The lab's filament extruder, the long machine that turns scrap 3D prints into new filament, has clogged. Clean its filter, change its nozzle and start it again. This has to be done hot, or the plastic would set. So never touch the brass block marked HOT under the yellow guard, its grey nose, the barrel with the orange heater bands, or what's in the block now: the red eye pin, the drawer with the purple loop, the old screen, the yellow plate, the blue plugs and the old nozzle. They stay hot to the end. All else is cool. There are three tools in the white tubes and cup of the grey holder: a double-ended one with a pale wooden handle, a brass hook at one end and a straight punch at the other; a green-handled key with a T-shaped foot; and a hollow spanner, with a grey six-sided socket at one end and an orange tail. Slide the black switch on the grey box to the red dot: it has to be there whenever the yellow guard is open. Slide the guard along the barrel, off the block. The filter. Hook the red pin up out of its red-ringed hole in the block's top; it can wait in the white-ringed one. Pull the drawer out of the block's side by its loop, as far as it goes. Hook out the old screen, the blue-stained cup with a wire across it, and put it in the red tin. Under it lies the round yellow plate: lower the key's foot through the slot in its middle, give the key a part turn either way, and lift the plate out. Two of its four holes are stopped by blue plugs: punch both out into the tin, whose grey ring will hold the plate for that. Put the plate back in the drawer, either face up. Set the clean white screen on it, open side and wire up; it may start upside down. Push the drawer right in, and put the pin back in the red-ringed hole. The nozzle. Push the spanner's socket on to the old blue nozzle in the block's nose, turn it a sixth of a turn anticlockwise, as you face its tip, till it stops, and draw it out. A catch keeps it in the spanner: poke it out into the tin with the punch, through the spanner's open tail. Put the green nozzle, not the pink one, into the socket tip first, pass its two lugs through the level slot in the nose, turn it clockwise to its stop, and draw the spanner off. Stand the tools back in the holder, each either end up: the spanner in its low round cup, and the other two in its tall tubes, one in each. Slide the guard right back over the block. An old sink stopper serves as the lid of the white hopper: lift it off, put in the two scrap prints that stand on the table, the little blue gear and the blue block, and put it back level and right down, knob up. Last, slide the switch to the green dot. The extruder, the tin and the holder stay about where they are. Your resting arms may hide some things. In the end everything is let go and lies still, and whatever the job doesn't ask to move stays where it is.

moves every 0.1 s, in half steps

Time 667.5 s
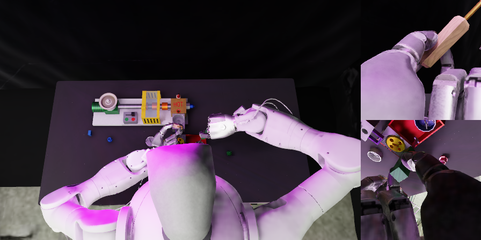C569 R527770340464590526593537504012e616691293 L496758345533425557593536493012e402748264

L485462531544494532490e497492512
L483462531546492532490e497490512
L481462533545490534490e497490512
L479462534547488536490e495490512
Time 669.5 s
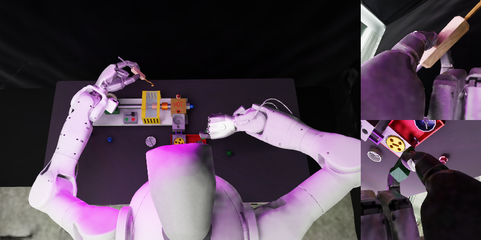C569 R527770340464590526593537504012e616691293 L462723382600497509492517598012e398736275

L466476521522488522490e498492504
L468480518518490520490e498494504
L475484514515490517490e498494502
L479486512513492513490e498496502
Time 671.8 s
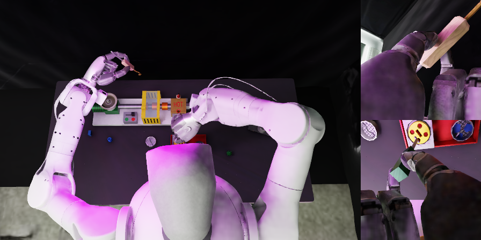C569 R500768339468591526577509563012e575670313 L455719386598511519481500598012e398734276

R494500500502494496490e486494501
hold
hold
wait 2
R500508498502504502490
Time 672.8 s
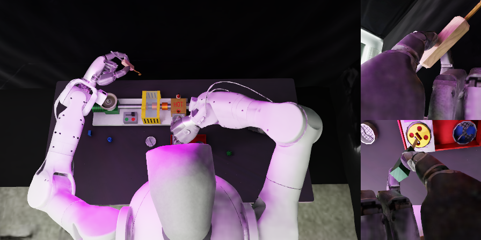C569 R500773338469590529578508562012e575673314 L455719386598511519481500598012e398734276

R500524500e485508507
R500520500
R500518500
R500516500
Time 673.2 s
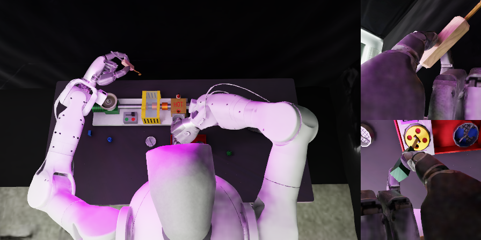C569 R499777338468590529578508562012e573675315 L455719386598511519481500598012e398734276

R500516500
R500516502
R500516502
R500510500500510500490
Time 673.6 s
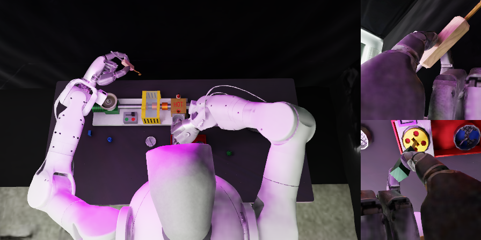C569 R499780339469590529579508560012e573677316 L455719386598511519481500598012e398734276

R500502500500518500490
R500498500500528500490
R500500500500534500490
R502500500500536500490
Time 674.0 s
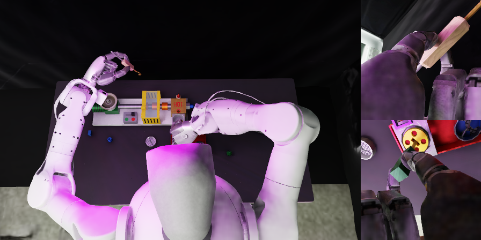C569 R499780338476591535590508542012e575675315 L455719386598511519481500598012e398734276

R502500500500536500490e493478493
R500498500500536500490e489478493
R500498500500536500490
R500500500500536500490
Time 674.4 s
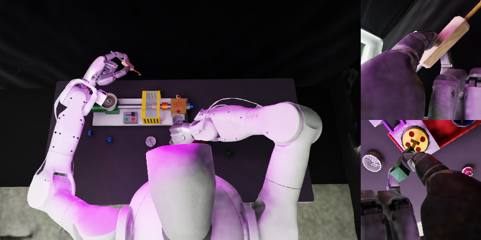C569 R500780338487591540598508516012e574672314 L455719386598511519481500598012e398734276

R500500500500536500490
R500498500502538500490
R500498498502538500490
R502500498500534500490
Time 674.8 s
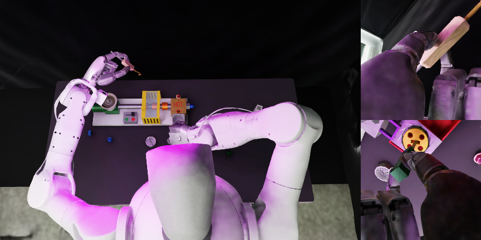C569 R500780338498590543599508488012e575672314 L455719386598511519481500598012e398734276

R502500500500534500490
R500500500500528500490
R500500500500518500490
R500494500500508500490
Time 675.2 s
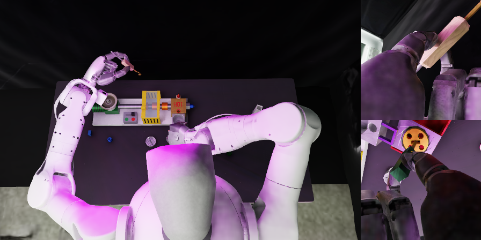C569 R500780338506591542595508471012e575673314 L455719386598511519481500598012e398734276

R500488500
R500484500
R500484500
R500478502
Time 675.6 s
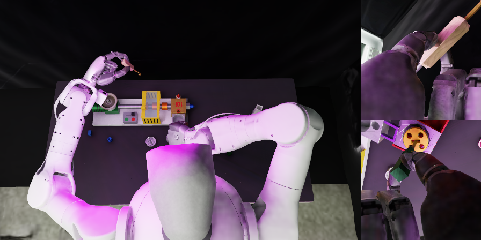C569 R500777338506591542595508471012e576671313 L455719386598511519481500598012e398734276

R502474502
R502472500
R500474500
R500476502
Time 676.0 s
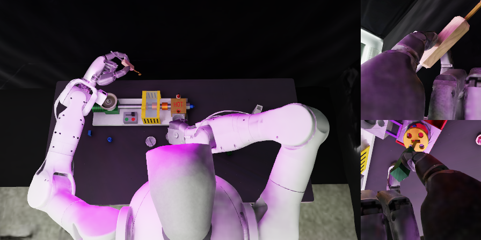C569 R500771338506591542595508471012e577668311 L455719386598511519481500598012e398734276

R502478502
R502488500
hold
hold
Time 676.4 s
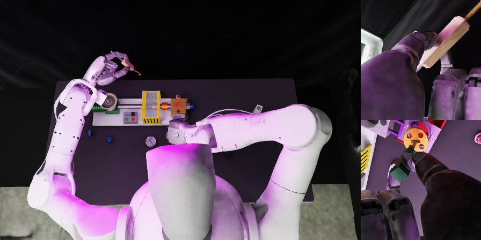C569 R500769338506591542595508471012e578666310 L455719386598511519481500598012e398734276

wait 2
R499496508500506500490
R499492516500510500490
R498490522500514500490
R498488524502518500490
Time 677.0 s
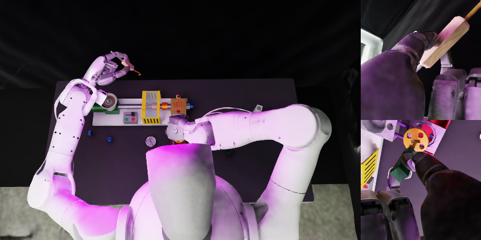C569 R500767342509591541592508462012e578666310 L455719386598511519481500598012e398734276

R498488524502518500490
R498492522500514500490
R498494522500516500490
R498496526500518500490
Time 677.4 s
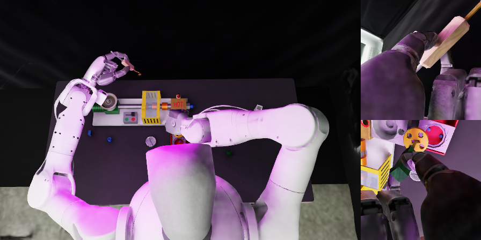C569 R499766347515590540587508451012e577667311 L455719386598511519481500598012e398734276

R498498528500518500490
R498498526500518500490
R498498524500518500490
R498502522500516500490
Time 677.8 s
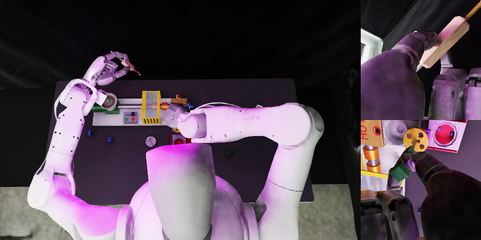C569 R499765352520590538579508440012e574668312 L455719386598511519481500598012e398734276

R498504520500514500490
R498502520500514500490
R499502518500512500490
R499502512500508500490
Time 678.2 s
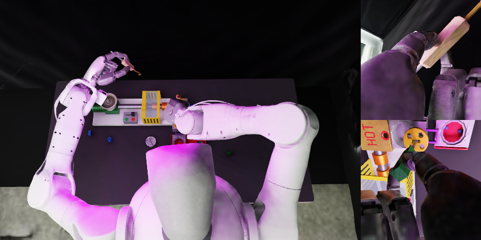C569 R499766356523591536573508433012e572670313 L455719386598511519481500598012e398734276

R499502510500508500490
R499504512500508500490
R499506512502508500490
R499504510502508500490
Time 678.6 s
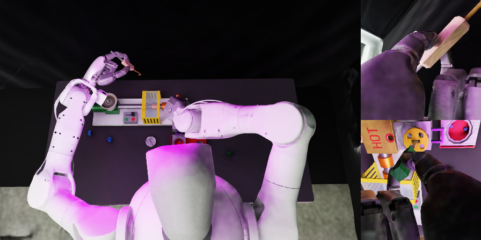C569 R499766359525590535569508428012e571671314 L455719386598511519481500598012e398734276

R499504508500506500490
R499504508500506500490
R500504506
R498502506500504500490e486494499
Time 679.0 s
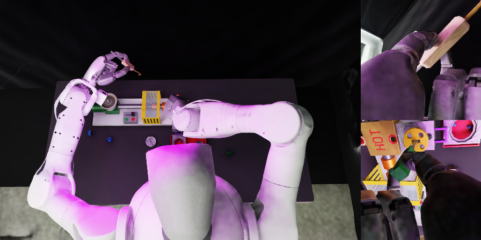C569 R499767360527590534566508426012e570672314 L455719386598511519481500598012e398734276

R500502506500504500490e484494499
R499502508500504500490
R499502508500506500490
R500502504
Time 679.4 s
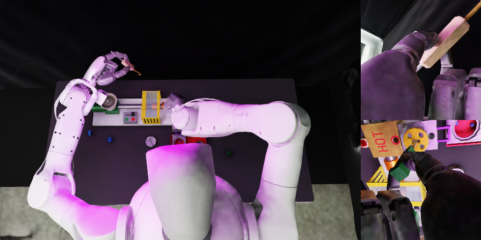C569 R499767361528590533564508423012e568671314 L455719386598511519481500598012e398734276

R500504504
R500504506500504500490
R498504506
R498502506500504500490
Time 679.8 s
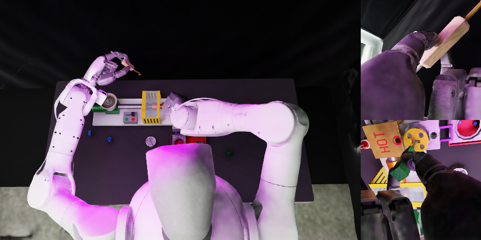C569 R499768363528590532562508422012e567672315 L455719386598511519481500598012e398734276

R500504504500504500490
R500504504
Re490494499
Re492494497
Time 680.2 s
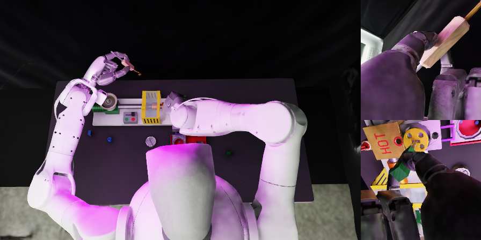C569 R499769363529590531561508421012e566672315 L455719386598511519481500598012e398734276

hold
hold
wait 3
R500506498502504498490
R500514496502508498490
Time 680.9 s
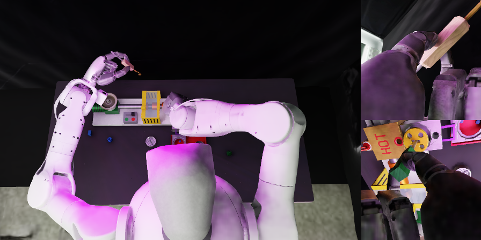C569 R499769363530590532559508420012e565672315 L455719386598511519481500598012e398734276

R500520498
R500518500
R500518500
R500518500
